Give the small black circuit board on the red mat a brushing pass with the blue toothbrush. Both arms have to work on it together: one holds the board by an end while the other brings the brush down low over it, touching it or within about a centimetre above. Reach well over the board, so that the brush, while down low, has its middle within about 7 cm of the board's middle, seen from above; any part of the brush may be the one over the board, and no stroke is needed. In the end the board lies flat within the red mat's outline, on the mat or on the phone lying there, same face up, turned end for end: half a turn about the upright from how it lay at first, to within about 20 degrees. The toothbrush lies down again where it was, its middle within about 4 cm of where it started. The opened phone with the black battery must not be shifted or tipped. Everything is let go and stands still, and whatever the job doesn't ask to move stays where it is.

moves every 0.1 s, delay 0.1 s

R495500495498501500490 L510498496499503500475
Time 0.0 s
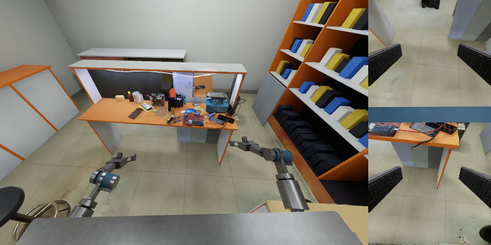C543 R594686397498566575600499504093e602639253 L397700377497568573600500504093e397642232 E500543

R487504487495502501489 L523500491498506500475
R479505481493504502492 L535499486497509500482
R475505476492505502500 L543498481496512500500
R471505473491505502500 L550497478496514501500
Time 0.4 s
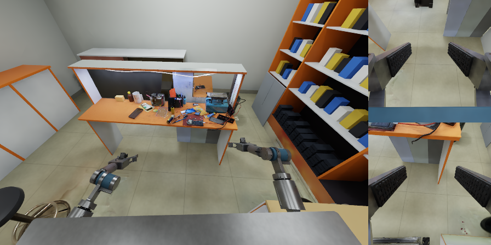C543 R589687392500571570600501499082e597640253 L407698374503569572600502494066e395642231 E500543

R469506471489505502500 L553496477496515501500
R468506470489506502500 L553495477496515501500
R468505470490506502500 L553495477496515501500
R468505470490506502500 L553495477495515501500
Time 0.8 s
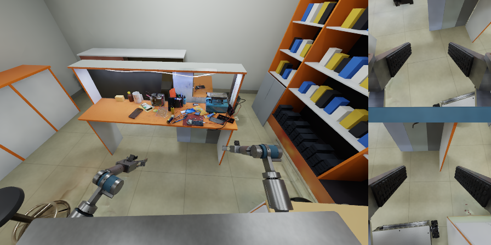C543 R578689380503581559599503490082e586639254 L427695366516573566596504473066e392641231 E500543

R469504470489506502500 L553495477495515501500
R469504470489505502500 L553494477496515501500
R468504471490505502500 L553494477496515501500
R468504470490506502500 L553494477495515501500
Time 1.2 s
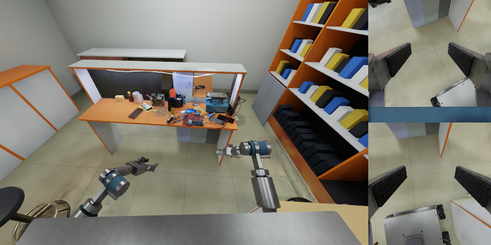C543 R566691369506589546598504480082e576637256 L448694356527578557588505452066e392642236 E500543

R468504470489506502500e486494509 L554493477495515501500
R469504470489506502500e491494511 L554493477496516501500
R470503470489505502500 L553493477496516501500
R470503470489506503500 L553493477496515502500
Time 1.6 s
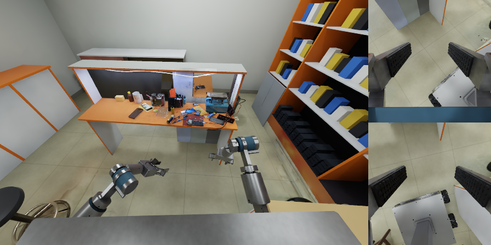C543 R554692357507595531595503470082e569635259 L468691348536582545575504434066e396641245 E500543

R469503470490506503500 L553492477496515502500
R473503474491504502500e496496508 L546493480496513501500
R477502478492504501500e502498511 L539494483497511500500
R485501484495502500500 L529495487498508500500
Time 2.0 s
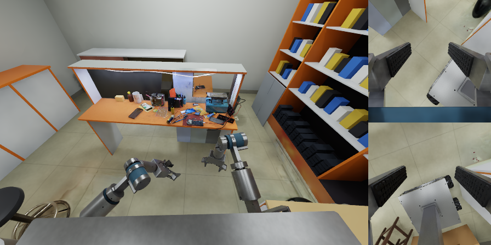C543 R543693346506598518592502461082e564632262 L487688340541585534560502420066e403640255 E500543

R488501488496501501500 L522496490498506500500
R492501492 L513498494498503500500
R496500496e505501503 L507499496
R498500497e506502502 L504500496
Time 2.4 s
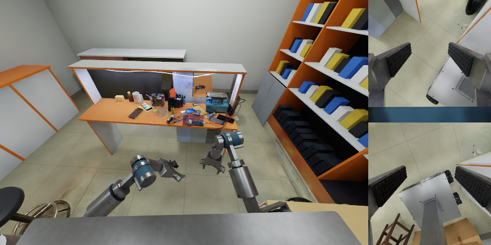C543 R540694342506599514591500459082e563631264 L493687338542586530555502417066e406639258 E500543

R499500498 L504500497e497499502
R498500497 L504500497e498499503
R498500497 L502500498
R499500498
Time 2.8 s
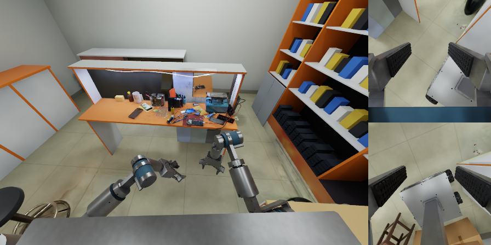C543 R539694342505599513591501459082e565631265 L494687337543586529555501416066e406639259 E500543

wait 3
B505500499
B510501499
B515501500
B518501500
B519502500
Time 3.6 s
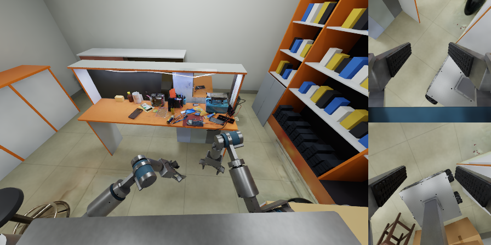C543 R539694342505599513591501459082e565631265 L495687337543586529555501416066e406639259 E500543

B519502500
B519502500
B520503500
B520503500
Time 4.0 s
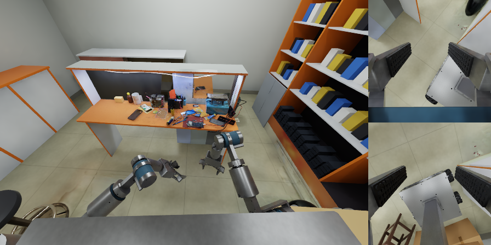C543 R539694342505599513591501459082e565631265 L495687337543586529555501416066e406639259 E500543

B520503500
B520503500
B519503500
B519503500
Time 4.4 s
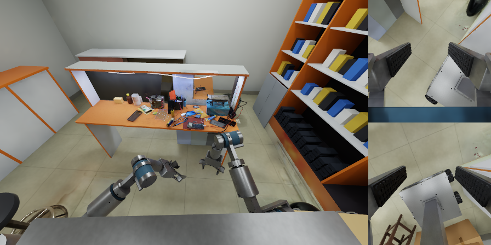C543 R539694342505599513591501459082e565631265 L495687337543586529555501416066e406639259 E500543

B519503500
B519503500
B520503500
B520503500
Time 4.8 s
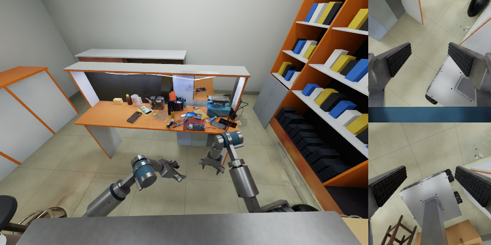C543 R539694342505599513591501459082e565631265 L495687337543586529555501416066e406639259 E500543

B520503500
B520503500
B519503500
B519503500
